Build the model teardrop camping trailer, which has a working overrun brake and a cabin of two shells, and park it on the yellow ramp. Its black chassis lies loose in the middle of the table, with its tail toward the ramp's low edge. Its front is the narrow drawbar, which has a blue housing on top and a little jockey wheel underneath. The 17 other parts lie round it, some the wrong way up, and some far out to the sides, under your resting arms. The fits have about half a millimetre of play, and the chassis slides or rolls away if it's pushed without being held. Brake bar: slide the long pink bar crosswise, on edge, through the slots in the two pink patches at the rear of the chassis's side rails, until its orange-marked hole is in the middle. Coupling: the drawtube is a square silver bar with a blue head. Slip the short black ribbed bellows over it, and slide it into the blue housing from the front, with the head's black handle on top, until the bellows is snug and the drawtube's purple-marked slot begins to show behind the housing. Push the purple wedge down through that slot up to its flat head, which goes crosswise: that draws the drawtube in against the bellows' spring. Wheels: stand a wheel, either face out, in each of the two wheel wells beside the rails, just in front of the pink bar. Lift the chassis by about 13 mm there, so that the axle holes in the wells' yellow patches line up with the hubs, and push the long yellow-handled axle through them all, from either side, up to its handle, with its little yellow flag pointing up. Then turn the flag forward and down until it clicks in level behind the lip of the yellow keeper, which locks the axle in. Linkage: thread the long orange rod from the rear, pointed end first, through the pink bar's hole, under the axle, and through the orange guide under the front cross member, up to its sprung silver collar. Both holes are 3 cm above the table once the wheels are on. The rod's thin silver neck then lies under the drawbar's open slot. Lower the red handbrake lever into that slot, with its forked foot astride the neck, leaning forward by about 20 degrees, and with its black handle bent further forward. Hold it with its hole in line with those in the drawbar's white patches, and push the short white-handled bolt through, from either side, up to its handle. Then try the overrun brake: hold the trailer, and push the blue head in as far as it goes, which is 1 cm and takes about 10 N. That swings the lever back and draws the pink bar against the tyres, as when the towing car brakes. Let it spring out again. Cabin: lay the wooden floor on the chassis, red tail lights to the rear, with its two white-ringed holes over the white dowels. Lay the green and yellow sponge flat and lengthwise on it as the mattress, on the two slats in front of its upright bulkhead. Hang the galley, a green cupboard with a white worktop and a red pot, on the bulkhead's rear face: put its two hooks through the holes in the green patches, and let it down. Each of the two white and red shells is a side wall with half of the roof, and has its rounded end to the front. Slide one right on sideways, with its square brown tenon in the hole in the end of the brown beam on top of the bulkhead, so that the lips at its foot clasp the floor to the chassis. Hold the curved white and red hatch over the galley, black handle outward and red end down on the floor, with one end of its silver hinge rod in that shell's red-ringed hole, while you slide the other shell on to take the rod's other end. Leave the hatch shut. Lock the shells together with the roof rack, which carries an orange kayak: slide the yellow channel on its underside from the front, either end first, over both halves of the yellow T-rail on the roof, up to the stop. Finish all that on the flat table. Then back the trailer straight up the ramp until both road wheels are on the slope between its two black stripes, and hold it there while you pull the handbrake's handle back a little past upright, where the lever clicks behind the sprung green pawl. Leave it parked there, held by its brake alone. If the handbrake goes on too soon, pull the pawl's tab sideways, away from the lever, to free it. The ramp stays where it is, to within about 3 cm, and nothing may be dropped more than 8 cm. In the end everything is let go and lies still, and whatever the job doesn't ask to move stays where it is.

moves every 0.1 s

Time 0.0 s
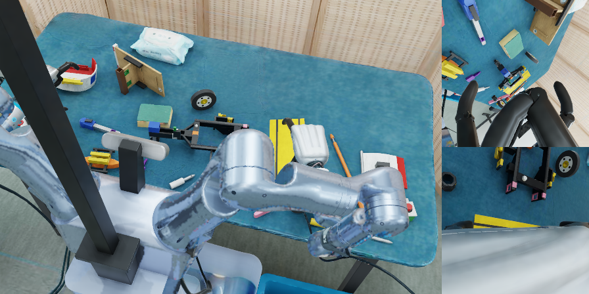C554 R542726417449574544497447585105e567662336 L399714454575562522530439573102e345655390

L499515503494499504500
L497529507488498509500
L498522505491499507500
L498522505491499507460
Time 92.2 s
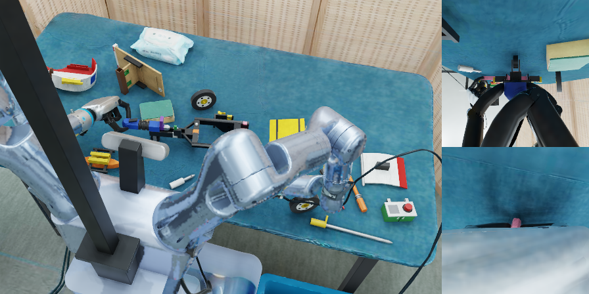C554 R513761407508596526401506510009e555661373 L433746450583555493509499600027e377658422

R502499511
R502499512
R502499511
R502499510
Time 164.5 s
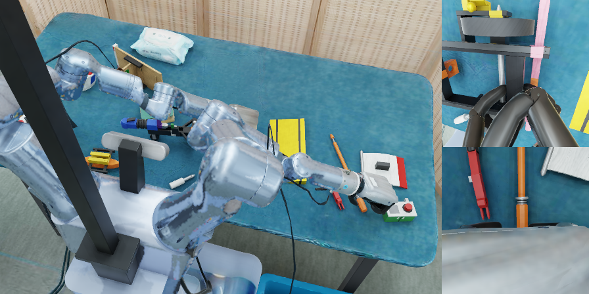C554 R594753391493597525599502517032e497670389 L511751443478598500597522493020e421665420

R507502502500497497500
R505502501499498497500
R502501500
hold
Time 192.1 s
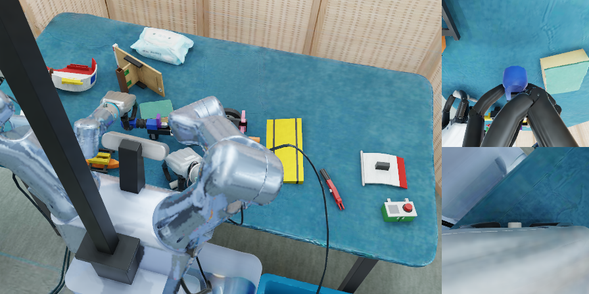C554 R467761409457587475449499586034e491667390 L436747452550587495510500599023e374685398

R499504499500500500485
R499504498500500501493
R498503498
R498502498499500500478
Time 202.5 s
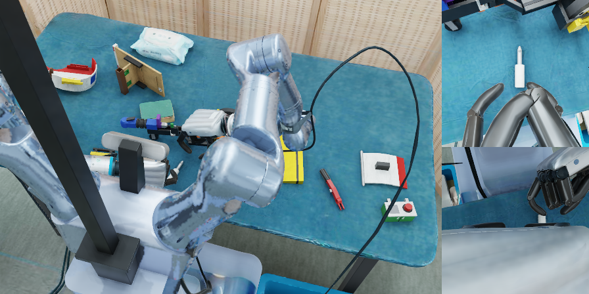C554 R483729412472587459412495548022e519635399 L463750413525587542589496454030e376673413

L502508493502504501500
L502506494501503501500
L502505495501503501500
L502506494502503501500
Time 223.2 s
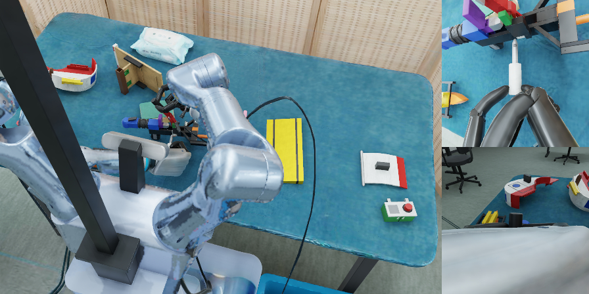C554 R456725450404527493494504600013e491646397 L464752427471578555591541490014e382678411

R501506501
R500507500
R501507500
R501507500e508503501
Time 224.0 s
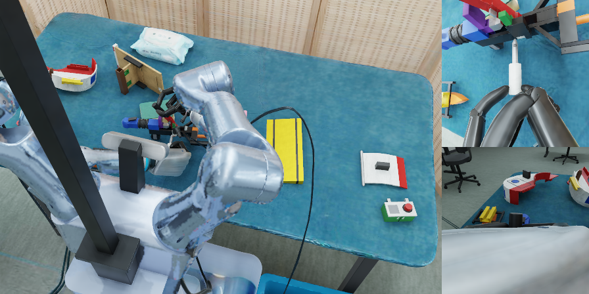C554 R456729450404527493494504600013e494650397 L464752427471578555591541490014e382678411

R500507500
R501507500
R501507500e510504501
R501507500e511504501
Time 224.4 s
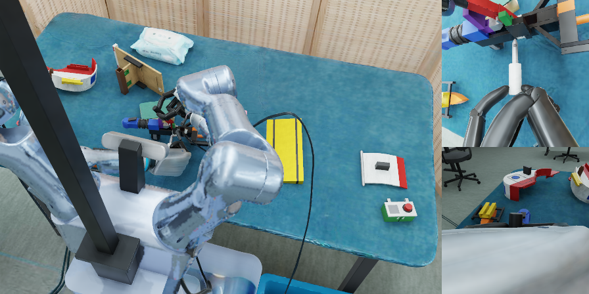C554 R456732450404528493494504600013e496652397 L464752427471578555591541490014e382678411

R500503501
hold
hold
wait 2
L503501500
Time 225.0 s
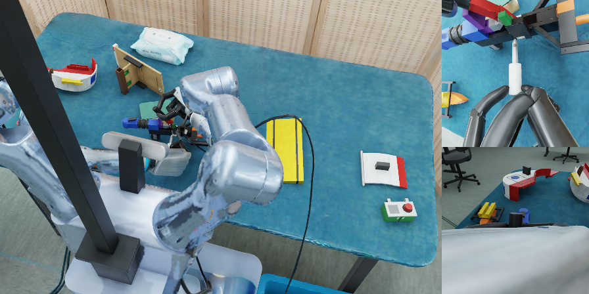C554 R456733450404527493494504600013e497653397 L464752427471578555591541490014e382679410

L505503500501499499490
L504503501
L501502502
L499501502
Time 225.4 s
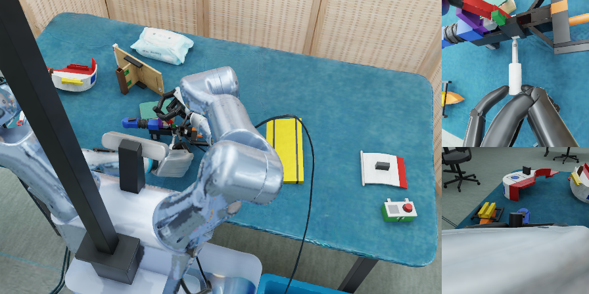C554 R456733450404527493494504600013e497653397 L465753427471578556591540491014e383680409

hold
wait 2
L499500504502499500490
L499501506503499499490
L499501504
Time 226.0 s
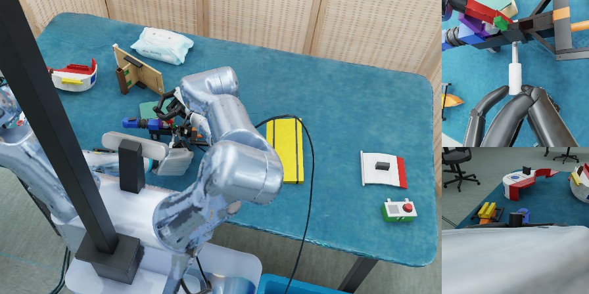C554 R456733450404527493494504600013e497653397 L465753429471577557592539493014e383680409

L499501504
L500500505
L500500507
L500500507
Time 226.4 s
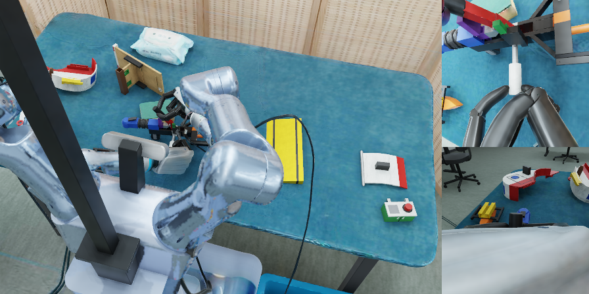C554 R456733450404527493494504600013e497653397 L465753430472577557592539493014e383680409

L500500508
L500499508
L500499509
L499499511
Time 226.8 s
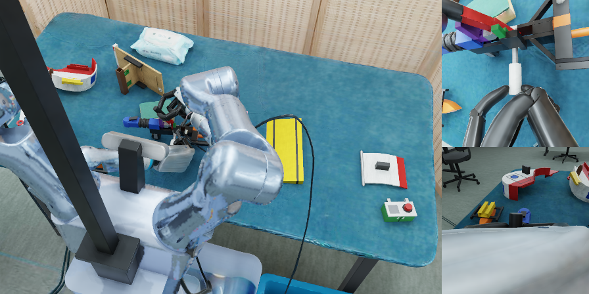C554 R456733451404528494495504600013e497653397 L466753432472577557592539492014e383679410

L500500500500500500490
R499499499 L500500500
R499499499
hold
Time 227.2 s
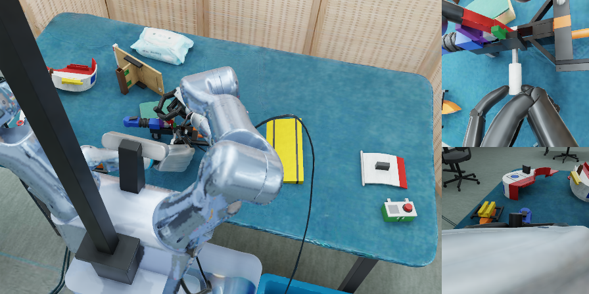C554 R457733450404528494494504600014e497653397 L466753432472577557592539492014e383679411

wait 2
L500499501
L499498501
L500498504
L500499507
L500499507
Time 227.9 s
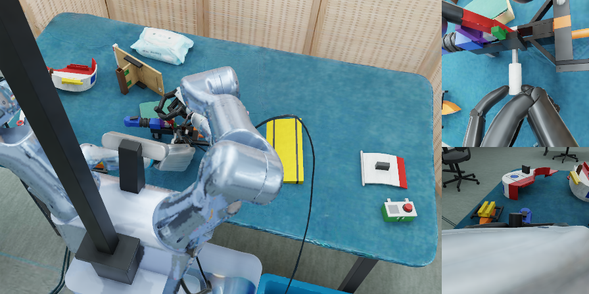C554 R457733451404528494495504600014e497653397 L467753432472578556592539491014e383678411

R498499499e508498502 L499499509
R500500500 L500500500500500500490
R500500500500500500491 L500500500
hold
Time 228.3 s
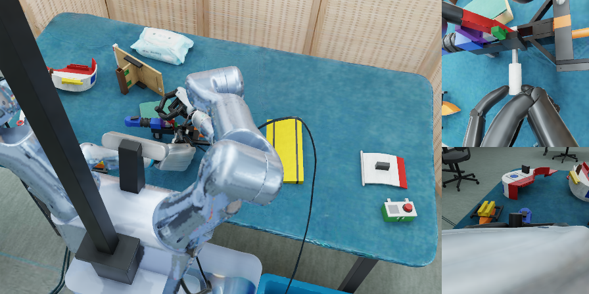C554 R457733451404528494495504600014e500653397 L467753432473578556592538491014e384678412

hold
hold
hold
R499500500500500500530
R499500500500500500530
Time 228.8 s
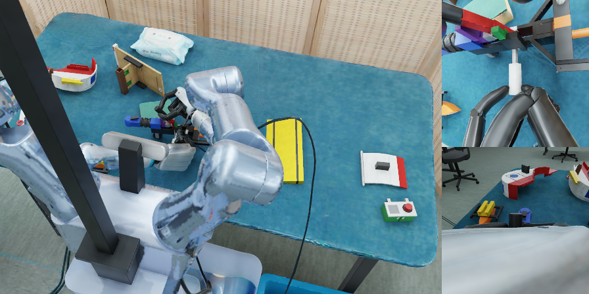C554 R457733451404528494495504600023e499652397 L467753433473578556592539491014e384678412

R500500500500500500519
R502501501500500499505
R502501501
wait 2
R506498501
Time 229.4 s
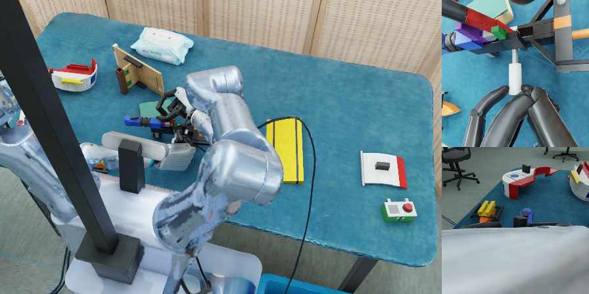C554 R457733451404528494494504600032e500652398 L467753433472578556592539491014e384678412

R511496501
R517491501
R522487501
R526491496500502493500
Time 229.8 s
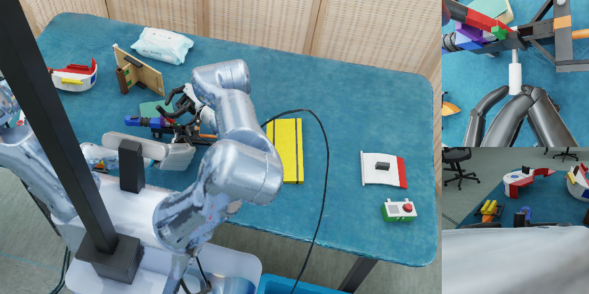C554 R464730451405531494495504600032e502648399 L467753433472578556592539491014e384678412

R527498490500503485500
R525502487500503483492
R525503488501504483492
R526506488500504482500
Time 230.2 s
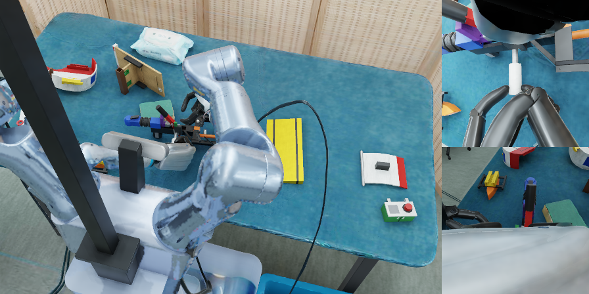C554 R475731446415553498500504600031e498642399 L467753433472578556592539491014e384678412

R525508488500504482500
R526510488501503482500
R525513487500503483500
R515508492500502490500
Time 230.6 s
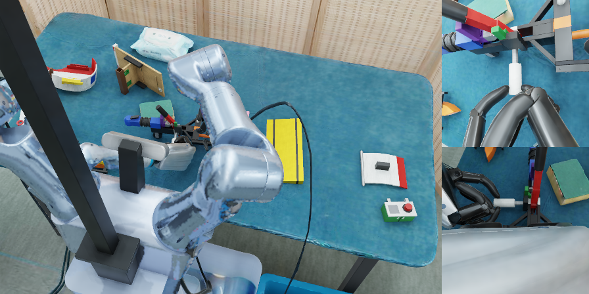C554 R485735441431572502506502600030e492641398 L467753433472578556592539491014e384678412

R511508494500502492500
R513510493500502490500
R513511492500502490500
R507507495500501495500
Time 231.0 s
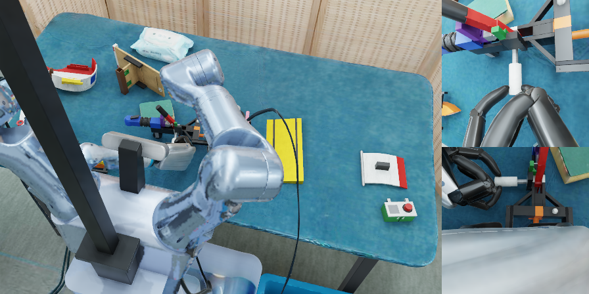C554 R490739439441580504508501600030e488643397 L467753433472578556592539491014e384678412

R505505496500501496500
R506505496500501495500
R506506496500501496500
R505506497500501497500
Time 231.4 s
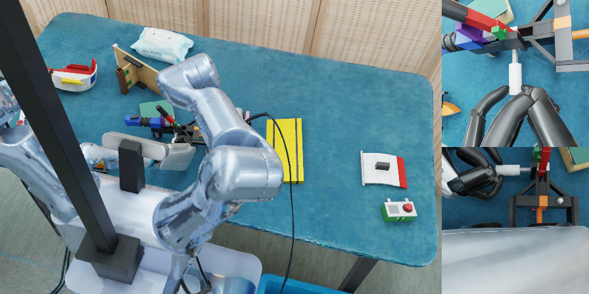C554 R493741437446584505509500600030e487645396 L467753433472578556592539491014e384678412

R504505498500501497500
R504504498500501497500e506502502
R504504497500501497500e507501502
R504503498500501498500
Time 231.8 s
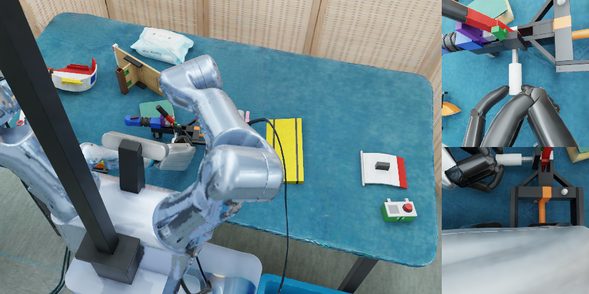C554 R495742436450586505510500599030e488645396 L467753433472578556592539491014e384678412

R502502500
hold
hold
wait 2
R496508500
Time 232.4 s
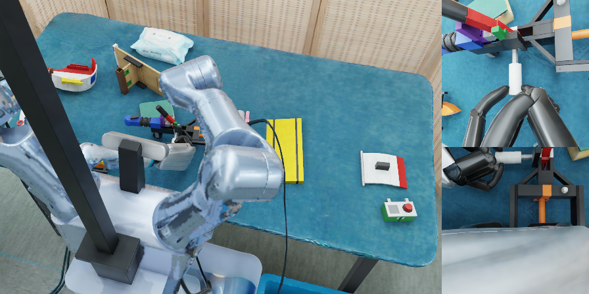C554 R495743437451587505510500599030e488646396 L467753433472578556592539491014e384678412

R492513501500501501500
R492512499
R495509500
R495509500e508507501
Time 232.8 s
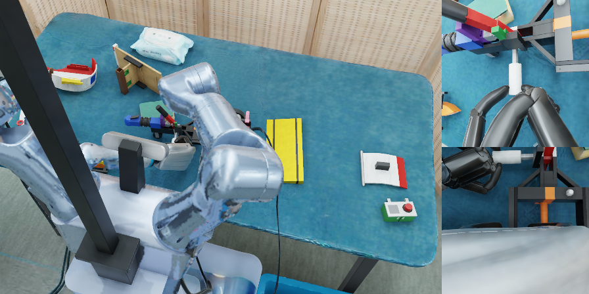C554 R493748437450587506511500599030e487649395 L467753433472578556592539491014e384678412

R496506500e511504503
R496504501
R496503502
R496505500
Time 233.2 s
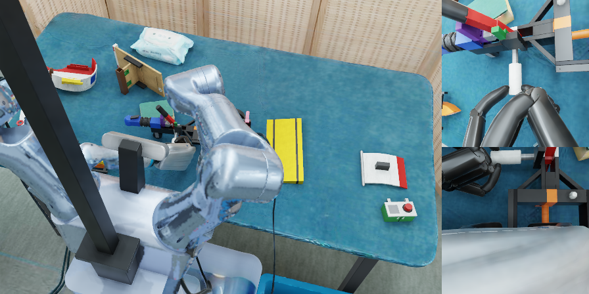C554 R491749437450586506511500599030e490651396 L467753433472578556592539491014e384678412

R498505499500500500486
R498504500500500500486
R498503500500501500495
R498503500e505503501
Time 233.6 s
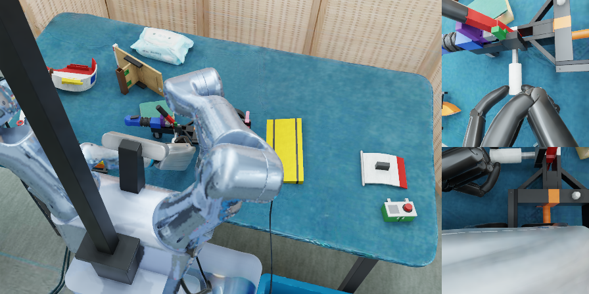C554 R491751437450587506511500599014e489652395 L467753433472578556592539491014e384678412

R498502500500500500488e506502501
R498500501500500501488
hold
hold
